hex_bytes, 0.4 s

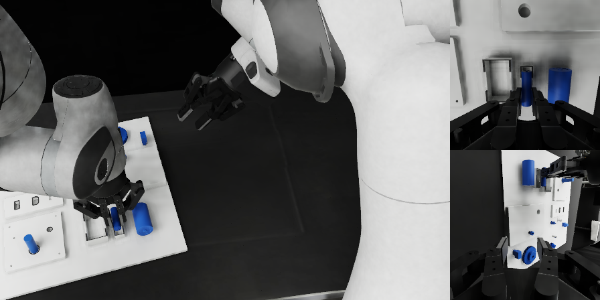R -64 711 732, -68 71 -20, -68 -71 -20, 40. L -212 804 553, 0 100 -1, 96 0 29, 13. Camera 858, 0 74 67, 100 0 0

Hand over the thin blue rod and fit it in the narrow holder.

7FE800801800800800873802806831800800800FFF
